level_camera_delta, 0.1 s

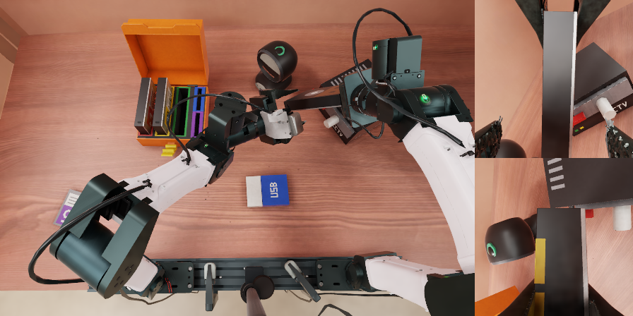R 226 560 329, -11 82 57, 28 57 -77, 26. L 118 572 303, 88 18 44, 27 58 -77, 72. Camera 787, -2 95 31, 100 2 0

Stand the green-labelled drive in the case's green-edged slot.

R500500500500500500474 L502502501501502500500
